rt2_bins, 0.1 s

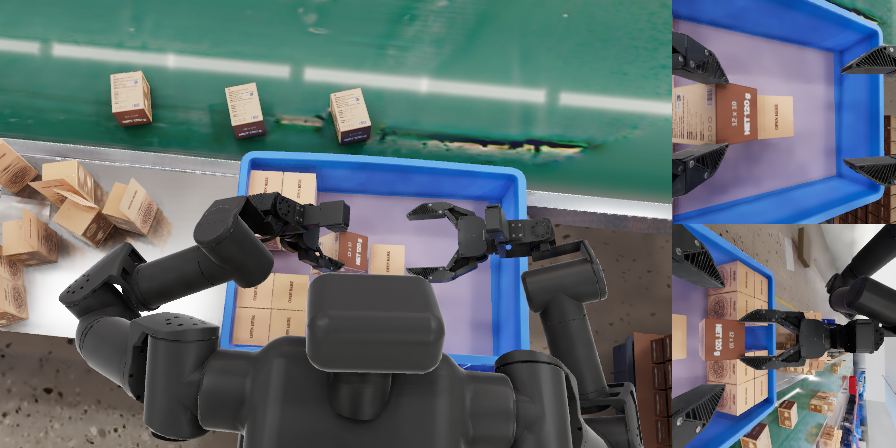R 309 -70 239, -6 94 -33, 100 7 0, 100. L 302 45 173, 4 -55 -83, -100 -5 -1, 67. Camera -33 31 1323, 32 2 -95, 11 -99 1

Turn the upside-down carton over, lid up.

0 128 128 128 128 128 128 20 128 129 133 114 128 128 122
